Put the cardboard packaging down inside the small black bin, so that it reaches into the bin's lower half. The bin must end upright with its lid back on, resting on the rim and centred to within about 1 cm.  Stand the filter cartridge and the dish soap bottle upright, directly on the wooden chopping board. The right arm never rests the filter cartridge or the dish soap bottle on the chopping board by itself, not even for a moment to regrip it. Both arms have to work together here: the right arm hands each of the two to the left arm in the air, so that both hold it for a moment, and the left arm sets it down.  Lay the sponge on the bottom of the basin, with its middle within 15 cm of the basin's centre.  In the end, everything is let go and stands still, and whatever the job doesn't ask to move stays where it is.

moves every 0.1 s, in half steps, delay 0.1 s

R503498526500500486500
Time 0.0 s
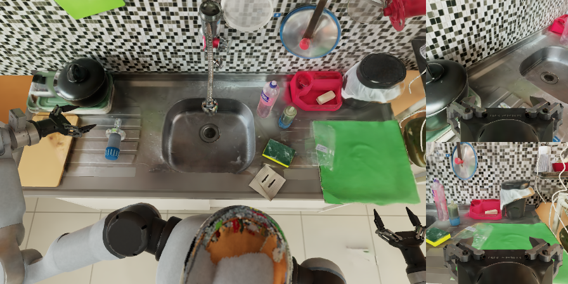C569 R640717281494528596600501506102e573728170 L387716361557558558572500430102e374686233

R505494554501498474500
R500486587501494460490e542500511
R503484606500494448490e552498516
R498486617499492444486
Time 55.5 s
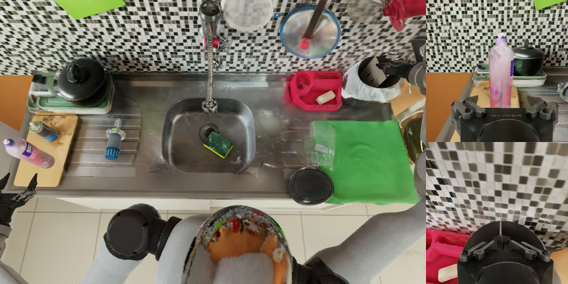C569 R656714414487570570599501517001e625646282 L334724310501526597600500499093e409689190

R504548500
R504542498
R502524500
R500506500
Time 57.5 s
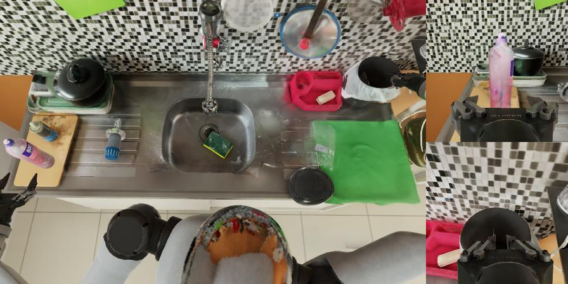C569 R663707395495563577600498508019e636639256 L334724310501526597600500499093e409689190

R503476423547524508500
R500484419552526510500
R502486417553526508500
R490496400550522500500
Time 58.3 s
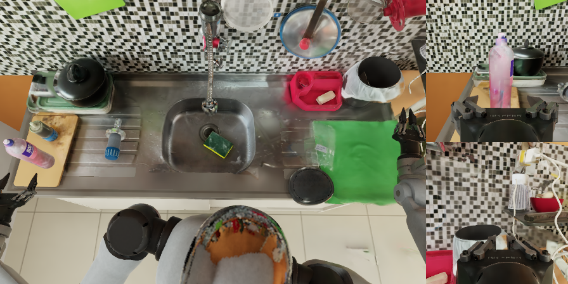C569 R663702358522502598597493478019e642662202 L334724310501526597600500499093e409689190

R418550391496494468500
R419546395494494466500
R421542395494494465500
R421542397494494465500
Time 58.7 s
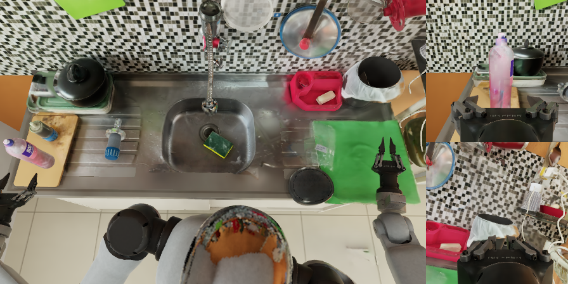C569 R644713333516499599591462485019e629674177 L334724310501526597600500499093e409689190

R423544395491496463500
R421544395491494463500
R421542395492494465500
R423546395492496465500e402490425
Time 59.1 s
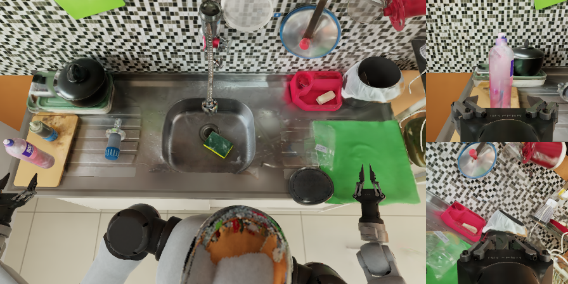C569 R627722311510500599576436492019e612674160 L334724310501526597600500499093e409689190

R423548395491496463500e393490430
R425552396491494461509
R427558398491494457509
R432566404488494451517
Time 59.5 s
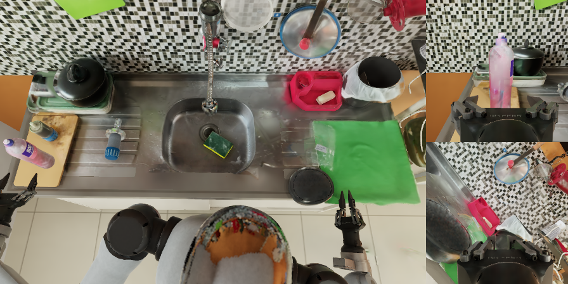C569 R609732290504503600551414501026e592672147 L334724310501526597600500499093e409689190

R436574405488494447513
R445570416488494449518e402504476
R455570427488494453512e413506482
R471552445493496461514
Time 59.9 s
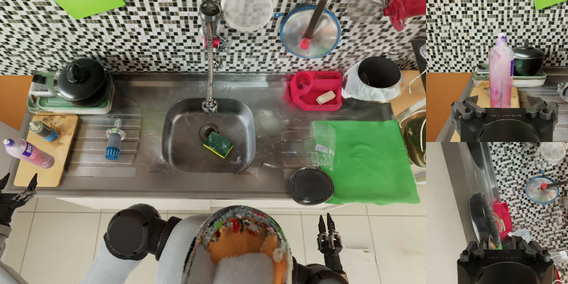C569 R596747273500511599513401511046e575670142 L334724310501526597600500499093e409689190

R477542459494498470509
R489522479496500486506
R499506494
hold
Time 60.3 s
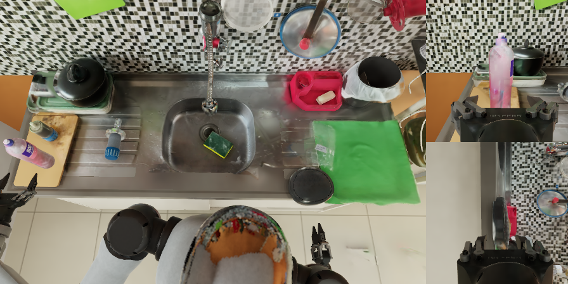C569 R593752268500514599500401514055e569672141 L334724310501526597600500499093e409689190

hold
R503502524
R504506548
R500502568
R499504575
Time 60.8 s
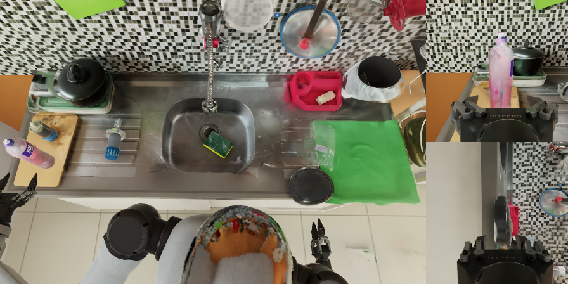C569 R593754274501515599500401515055e570675142 L334724310501526597600500499093e409689190

R497500561
R497498545
R500502532502500500493
R499500528502500500493
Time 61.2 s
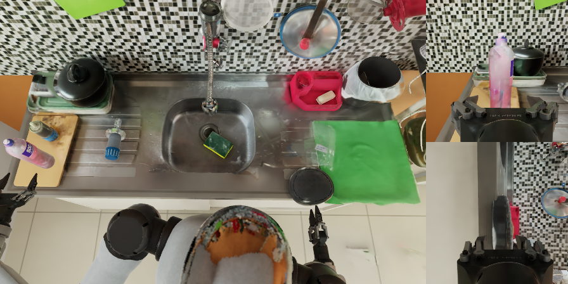C569 R593755285501514599500401514053e573684144 L334724310501526597600500499093e409689190

R500500516500500500460
R501498506500500500460
R500498502500500500462
R500500502500500500479
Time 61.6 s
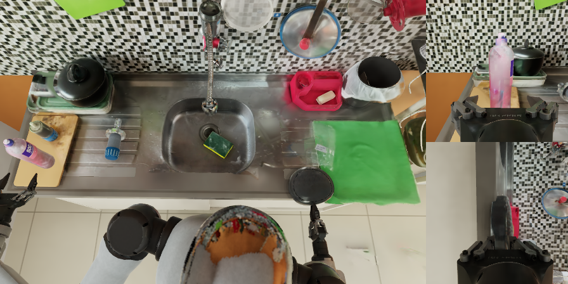C569 R593755287501514599500401514022e573686144 L334724310501526597600500499093e409689190

R500498502500500500479
R500498502500500500479
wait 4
R502472500
R502446500
R511430511
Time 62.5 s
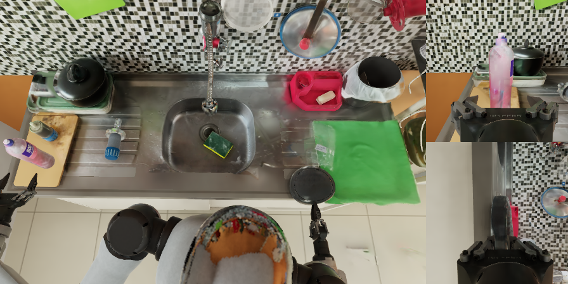C569 R594750287501514599500401514022e574684144 L334724310501526597600500499093e409689190

R521428522502496500490
R541434541502494500490
R561448555502494498490
R577444571503492496490
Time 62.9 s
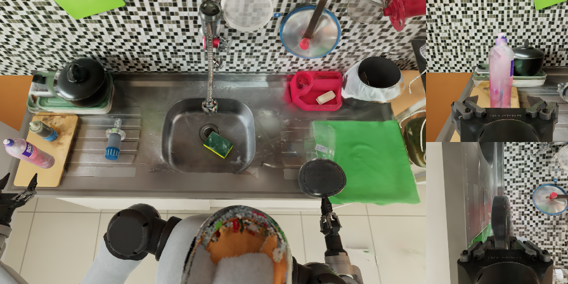C569 R600739293499514599502401514022e579681145 L334724310501526597600500499093e409689190

R586442578502492498490
R593440581502492496490
R593440581503492496490
R594442579503492496490
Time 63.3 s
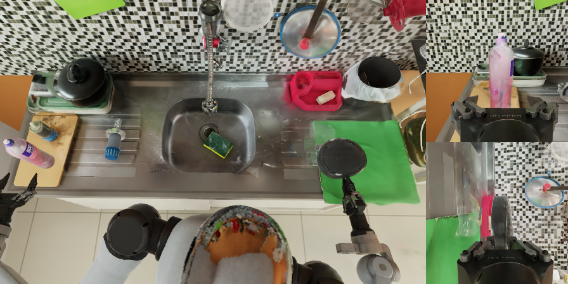C569 R619726311493513599501401513022e600686155 L334724310501526597600500499093e409689190

R594444579502494496490
R596444579502494496490
R596442579502492498490
R595448583
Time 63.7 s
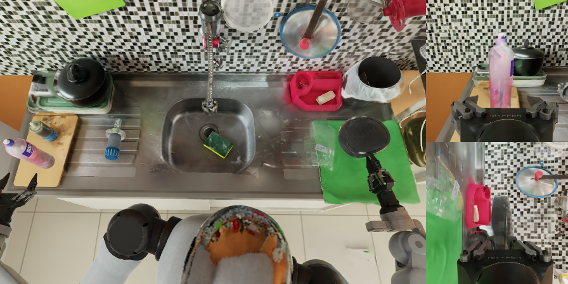C569 R635716326488512599500401512022e618686167 L334724310501526597600500499093e409689190

R589450588e579462587
R567464587500504498490e569454584
R553474586500508498490
R531486591498510498490
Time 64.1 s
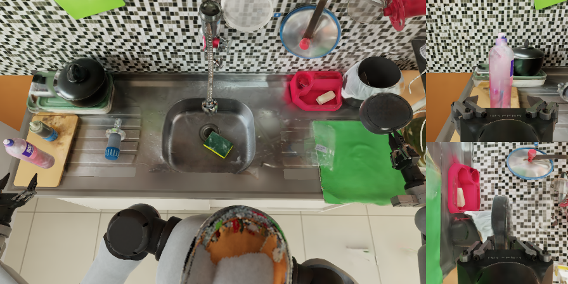C569 R652706346490511599500401511022e635674188 L334724310501526597600500499093e409689190

R522492596498514498490
R506500598498518498490
R496508597496518497490
R488514596494518497490
